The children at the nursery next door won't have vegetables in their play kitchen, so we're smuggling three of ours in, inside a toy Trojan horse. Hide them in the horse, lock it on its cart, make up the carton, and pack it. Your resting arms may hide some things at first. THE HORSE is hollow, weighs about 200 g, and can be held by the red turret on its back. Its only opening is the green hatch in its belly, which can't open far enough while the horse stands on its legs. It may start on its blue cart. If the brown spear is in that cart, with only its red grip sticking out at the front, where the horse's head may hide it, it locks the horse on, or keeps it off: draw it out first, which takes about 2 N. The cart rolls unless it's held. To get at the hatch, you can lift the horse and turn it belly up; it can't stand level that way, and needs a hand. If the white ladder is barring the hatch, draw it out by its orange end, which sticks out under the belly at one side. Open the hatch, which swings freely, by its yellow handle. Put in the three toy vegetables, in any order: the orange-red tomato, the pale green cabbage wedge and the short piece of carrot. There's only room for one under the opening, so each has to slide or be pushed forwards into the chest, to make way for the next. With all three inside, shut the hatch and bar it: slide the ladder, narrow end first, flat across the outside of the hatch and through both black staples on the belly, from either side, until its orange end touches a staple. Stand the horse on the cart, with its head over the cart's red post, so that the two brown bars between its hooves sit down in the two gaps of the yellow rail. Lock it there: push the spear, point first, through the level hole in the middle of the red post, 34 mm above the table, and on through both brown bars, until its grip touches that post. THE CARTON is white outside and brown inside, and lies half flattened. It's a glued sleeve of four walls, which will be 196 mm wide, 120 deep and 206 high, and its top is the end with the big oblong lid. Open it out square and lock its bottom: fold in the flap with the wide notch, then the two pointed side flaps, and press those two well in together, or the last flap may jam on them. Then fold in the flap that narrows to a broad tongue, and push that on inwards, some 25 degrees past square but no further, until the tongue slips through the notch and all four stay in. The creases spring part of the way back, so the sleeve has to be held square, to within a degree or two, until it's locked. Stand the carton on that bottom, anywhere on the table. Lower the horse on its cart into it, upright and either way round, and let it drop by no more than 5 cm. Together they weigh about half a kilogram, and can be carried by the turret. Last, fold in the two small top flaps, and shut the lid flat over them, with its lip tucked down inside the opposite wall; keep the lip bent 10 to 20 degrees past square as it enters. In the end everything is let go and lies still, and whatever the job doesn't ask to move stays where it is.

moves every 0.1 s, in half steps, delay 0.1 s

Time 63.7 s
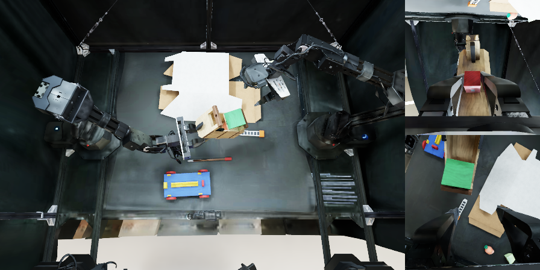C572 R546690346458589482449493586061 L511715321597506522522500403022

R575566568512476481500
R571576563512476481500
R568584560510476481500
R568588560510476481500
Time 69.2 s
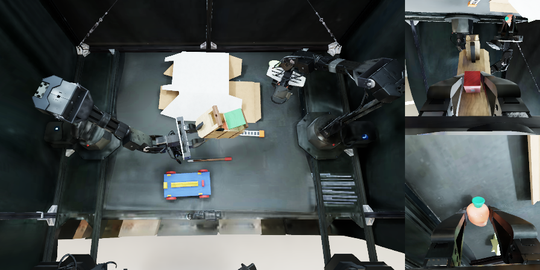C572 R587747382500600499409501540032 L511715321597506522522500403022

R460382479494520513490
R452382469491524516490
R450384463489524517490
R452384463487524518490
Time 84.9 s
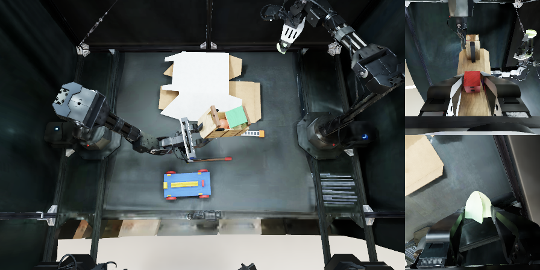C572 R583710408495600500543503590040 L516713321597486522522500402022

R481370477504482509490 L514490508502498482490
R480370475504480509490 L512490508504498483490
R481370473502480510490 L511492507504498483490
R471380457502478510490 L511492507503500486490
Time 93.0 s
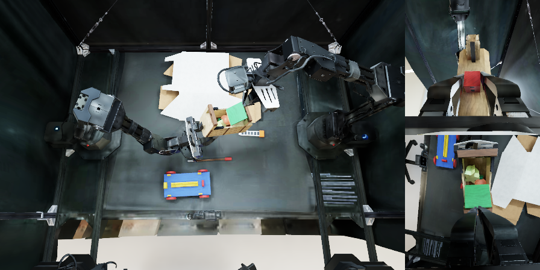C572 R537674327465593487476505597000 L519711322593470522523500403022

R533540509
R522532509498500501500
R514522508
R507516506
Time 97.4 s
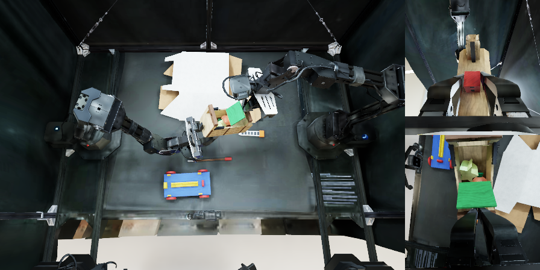C572 R532685327457589485476505597000 L519711322593471522523500403022

R454480485491502531500
R457486488491502531500
R456488487493500522500
R455490489496500512500
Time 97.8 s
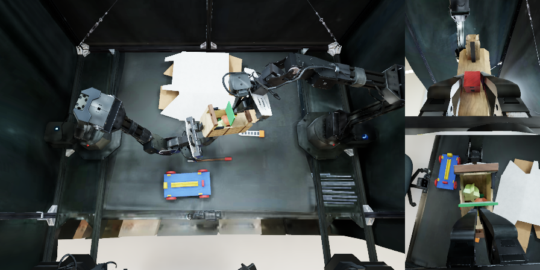C572 R524681325441578481476505597000 L519711322593471522523500403022

R455496489503500490500
R452498486508498471500
R463512486509498469500
R473524491508498476500
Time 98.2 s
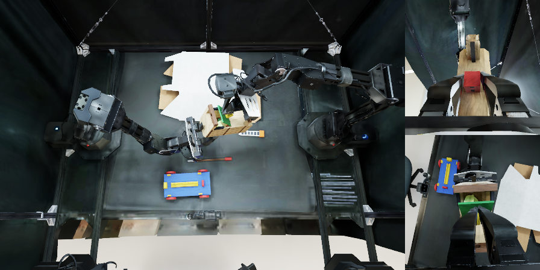C572 R516682323452586484476505597000 L519711322593471522523500403022

R482528492504498483500
R485526495502500489500
R489522493503500490500
R492518495502500493500
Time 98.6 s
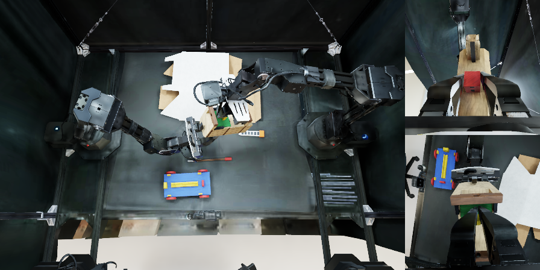C572 R514686322458590485476505597000 L519711322593471522523500403022

R495514493
R494508496
R497504497
R497504497
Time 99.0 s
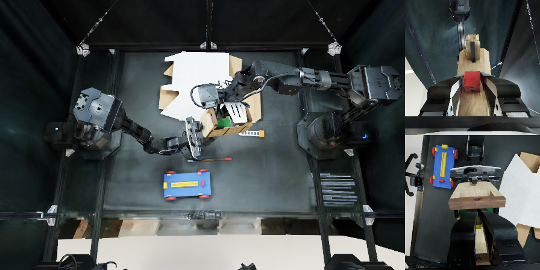C572 R514687322460590485476505597000 L519711322593471522523500403022

R497504497
R497504497
R509480501
R517456504
R539426513502500499540
R556404519501502502540
R586426525501506502539
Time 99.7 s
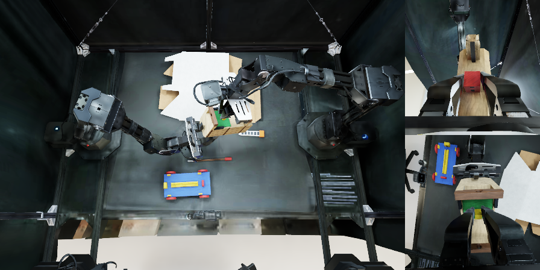C572 R519679323461591485475505597030 L519711322593471522523500403022

R611458527502510499519
R624488523500510496506
R624506523502510495500
R619528526502512495500
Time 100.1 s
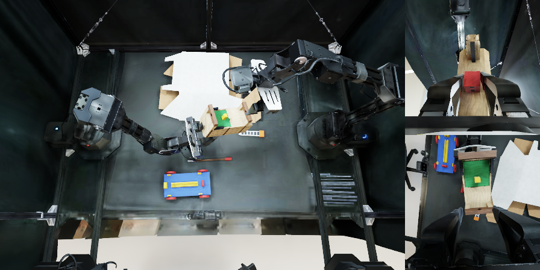C572 R539673327460591488480504598048 L519711322593471522523500403022

R614546525502512495500
R591578519502512495500
R568602515502512495500
R545620511502510495500
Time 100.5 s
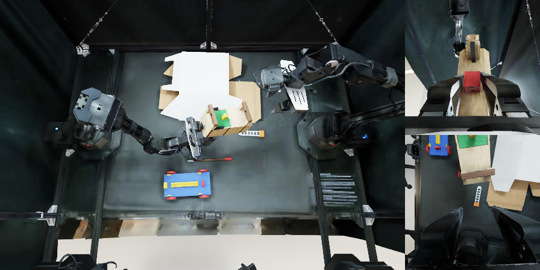C572 R556683330461592492486503599048 L519711322593471522523500403022

R533628509502510495500
R527630509502510495500
R526632507502510495500
R526632505502510495500
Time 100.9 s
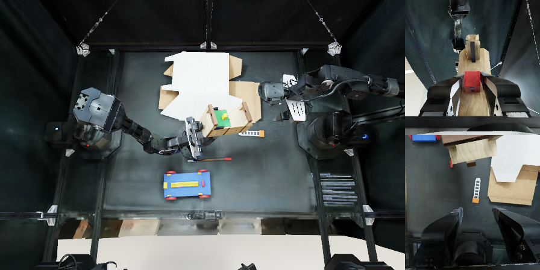C572 R562706331461592496493501600048 L519711322593471522523500403022

R525630503500508496500
R527632503502508493500
R529630504502508495500
R529624502502506495500
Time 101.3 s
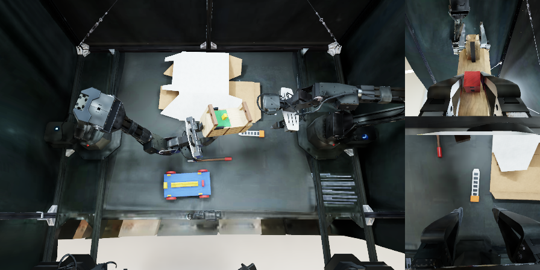C572 R566725332461592499498500600048 L519711322593471522523500403022

R529620502502506493500
R526604501502506493500
R523588500500504494500
R519564499
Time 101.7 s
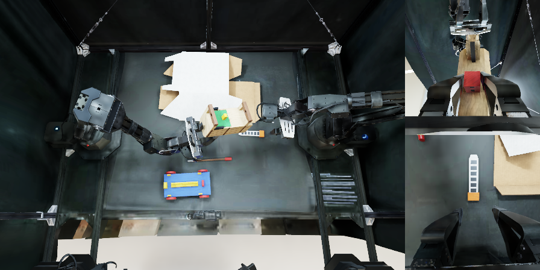C572 R569742333462592501502500600048 L519711322593471522523500403022

R515548499500502494500
R513532499500502494500
R511522500500502494500
R510516498
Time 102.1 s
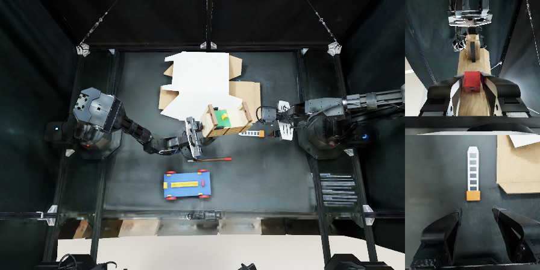C572 R569746333462592501503500600048 L519711322593471522523500403022

R510516498
R512514498
R512514498500498494500
R512514498500498494500
R510514498
R513514499500500494500
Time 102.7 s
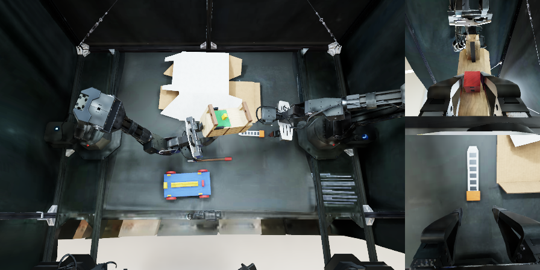C572 R569746333462592501503500600048 L519711322593471522523500403022

R510514498
R510514498
R510514498
R510514498
R510514498
R510514498
R510514498
R510514498
R510514498
R512514498
R510514498
R508510499
R507508497
